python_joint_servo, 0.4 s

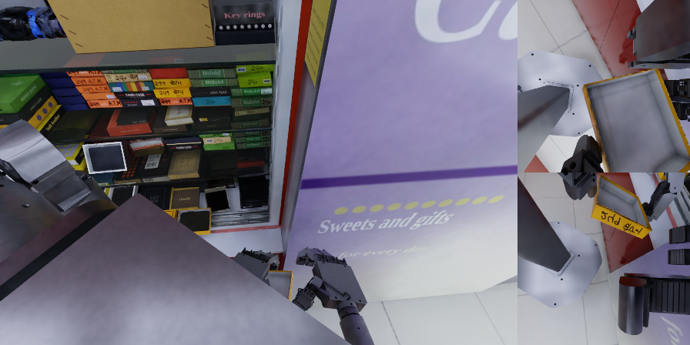R joints -104 101 -153 90 118 32 64, 287 46 166, -38 34 -86, -92 -8 37, 121, tips -60 -29 152, -101 -167 146, -76 -186 143, -6 -90 63. L joints -91 -86 -4 85 67 -88 72, 232 147 110, -19 -43 -89, 76 51 -40, 95, tips -58 64 140, -88 181 129, -56 190 129, -11 105 33. Torso joints 235. Base. Head 34 49. Camera 49 36 879, 54 37 -75, 57 -82 0
right.servo_j([-1.818, 1.769, -2.666, 1.563, 2.064, 0.555, 1.122])
right.gripper.move(0.121)
right.move_thumb(-0.060, -0.029, 0.152)
right.move_index(-0.101, -0.167, 0.146)
right.move_middle(-0.076, -0.186, 0.143)
right.move_ring(-0.006, -0.090, 0.063)
left.servo_j([-1.591, -1.498, -0.075, 1.482, 1.169, -1.536, 1.253])
left.gripper.move(0.095)
left.move_thumb(-0.058, 0.064, 0.140)
left.move_index(-0.088, 0.181, 0.129)
left.move_middle(-0.056, 0.190, 0.129)
left.move_ring(-0.011, 0.105, 0.033)
torso.move(0.235)
base.move(0.000, 0.000, 0.000)
head.move(0.599, 0.851)

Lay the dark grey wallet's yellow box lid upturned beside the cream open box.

right.servo_j([-1.815, 1.768, -2.663, 1.570, 2.088, 0.555, 1.106])
right.gripper.move(0.124)
right.move_thumb(-0.060, -0.030, 0.151)
right.move_index(-0.100, -0.166, 0.147)
right.move_ring(-0.006, -0.090, 0.064)
left.servo_j([-1.589, -1.492, -0.091, 1.464, 1.175, -1.529, 1.244])
left.gripper.move(0.088)
left.move_index(-0.088, 0.182, 0.129)
left.move_ring(-0.011, 0.105, 0.032)
head.move(0.597, 0.851)
